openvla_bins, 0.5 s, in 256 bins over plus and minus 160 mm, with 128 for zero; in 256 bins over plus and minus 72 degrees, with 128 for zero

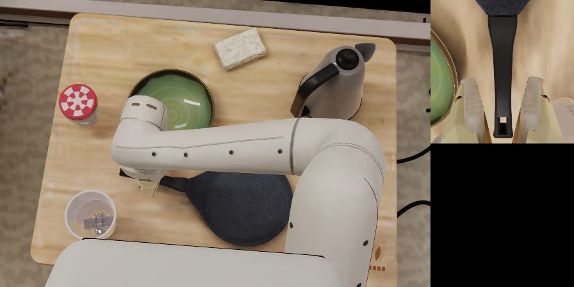R -139 68 1299, -1 28 96, -20 94 -28, 58. Camera 1333, 0 -29 -96

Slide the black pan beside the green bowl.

128 132 140 128 128 128 100
